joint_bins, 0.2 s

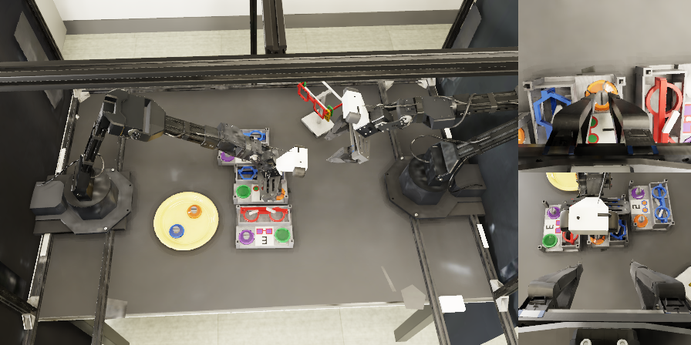R joints -3 -39 51 -2 35 2, 21 -177 213, 5 71 -70, 100 -8 0, 63. L joints 1 28 3 -4 39 9, 3 -50 30, -5 -33 -94, -100 9 2, 15. Camera -628 38 1175, 52 -3 -86, -5 -100 0

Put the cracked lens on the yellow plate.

128 128 128 128 128 128 252 128 122 125 129 132 127 0
